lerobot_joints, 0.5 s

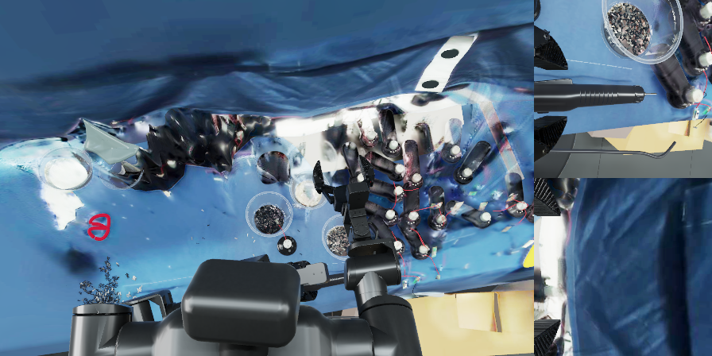R joints 20 -12 3 -108 -9 8 1, 481 -231 206, 95 12 -27, 14 -99 2, 105. L joints -8 11 -73 -107 -12 66 -21, 160 -159 59, 7 -50 -87, -99 -15 1, 53. Camera 45 -29 1430, 29 -1 -96, -1 -100 1
{"right_j1.pos": 19.6, "right_j2.pos": -12.3, "right_j3.pos": 2.5, "right_j4.pos": -108.0, "right_j5.pos": -8.9, "right_j6.pos": 8.3, "right_j7.pos": 1.5, "right_grip.pos": 100, "left_j1.pos": -7.9, "left_j2.pos": 11.2, "left_j3.pos": -72.6, "left_j4.pos": -106.7, "left_j5.pos": -11.8, "left_j6.pos": 66.1, "left_j7.pos": -20.8, "left_grip.pos": 50}

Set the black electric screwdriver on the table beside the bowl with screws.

{"right_j1.pos": 19.6, "right_j2.pos": -12.3, "right_j3.pos": 2.5, "right_j4.pos": -108.0, "right_j5.pos": -8.9, "right_j6.pos": 8.3, "right_j7.pos": 1.5, "right_grip.pos": 100, "left_j1.pos": -10.8, "left_j2.pos": 15.1, "left_j3.pos": -72.5, "left_j4.pos": -120.4, "left_j5.pos": -12.2, "left_j6.pos": 76.3, "left_j7.pos": -24.9, "left_grip.pos": 51}
